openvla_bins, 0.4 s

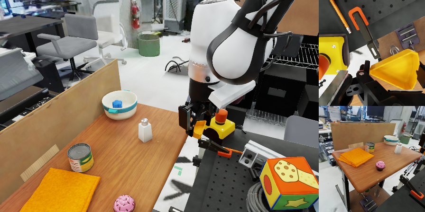R 116 66 662, 0 83 55, -77 35 -53, 70. Camera 507, 0 -84 -55

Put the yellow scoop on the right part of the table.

118 114 159 128 128 128 86
